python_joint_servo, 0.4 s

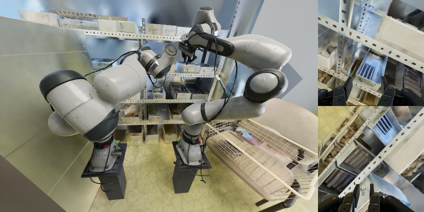R joints 39 -59 -16 -129 -31 103 -108, 372 -309 419, 57 -2 -82, 61 68 40, 23. L joints 10 -64 -58 -134 -13 133 -70, 328 -87 310, 82 6 -56, 29 -90 32, 56. Camera -525 4 516, 86 -10 -50, -9 -99 5
right.servo_j([0.673, -1.034, -0.276, -2.255, -0.536, 1.790, -1.890])
right.gripper.move(0.023)
left.servo_j([0.173, -1.110, -1.018, -2.337, -0.225, 2.322, -1.224])
left.gripper.move(0.056)

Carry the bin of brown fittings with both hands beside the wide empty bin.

right.servo_j([0.794, -0.991, -0.306, -2.200, -0.603, 1.784, -2.195])
right.gripper.move(0.022)
left.servo_j([0.141, -1.091, -0.962, -2.334, -0.136, 2.339, -1.042])
